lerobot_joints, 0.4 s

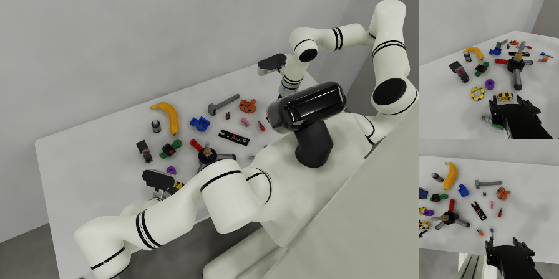R joints 65 64 -139 -109 84 80 69, 286 -192 187, 5 0 -100, 1 -100 0, 61. L joints -9 -71 158 84 -20 10 -27, 279 227 40, 47 -48 -74, -71 -70 0, 61. Camera -176 348 1035, 48 -27 -83, -49 -87 0
{"right_j1.pos": 64.6, "right_j2.pos": 63.6, "right_j3.pos": -139.4, "right_j4.pos": -109.1, "right_j5.pos": 84.2, "right_j6.pos": 79.8, "right_j7.pos": 68.6, "right_grip.pos": 100, "left_j1.pos": -8.7, "left_j2.pos": -70.9, "left_j3.pos": 157.7, "left_j4.pos": 84.2, "left_j5.pos": -20.4, "left_j6.pos": 9.9, "left_j7.pos": -26.5, "left_grip.pos": 100}

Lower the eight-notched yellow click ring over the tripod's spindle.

{"right_j1.pos": 64.6, "right_j2.pos": 63.6, "right_j3.pos": -139.4, "right_j4.pos": -109.1, "right_j5.pos": 84.2, "right_j6.pos": 79.9, "right_j7.pos": 68.6, "right_grip.pos": 100, "left_j1.pos": -9.6, "left_j2.pos": -72.6, "left_j3.pos": 157.9, "left_j4.pos": 82.6, "left_j5.pos": -20.4, "left_j6.pos": 9.6, "left_j7.pos": -26.5, "left_grip.pos": 100}
